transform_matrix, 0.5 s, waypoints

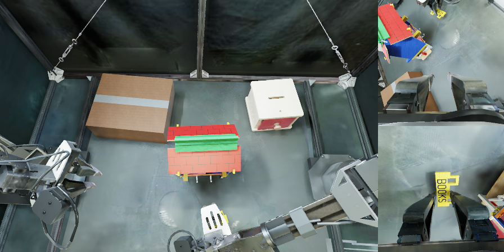R -126 -64 45, 28 -1 -96, 91 33 26, 22. L -45 247 240, 8 -56 -82, -75 51 -42, 22. Camera -154 8 792, 42 3 -91, 3 -100 -1
right matrix: -0.315 0.907 0.281 -0.126 0.944 0.331 -0.009 -0.064 -0.101 0.262 -0.960 0.045; gripper: 0.022
left matrix: -0.659 -0.748 0.075 -0.045 -0.648 0.513 -0.563 0.247 0.383 -0.420 -0.823 0.240; gripper: 0.022

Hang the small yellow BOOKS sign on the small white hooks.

right matrix: -0.101 0.687 0.720 -0.064 0.995 0.062 0.081 -0.029 0.011 0.724 -0.690 0.086; gripper: 0.000
left matrix: -0.659 -0.749 0.076 -0.045 -0.648 0.513 -0.563 0.247 0.383 -0.420 -0.823 0.240; gripper: 0.023
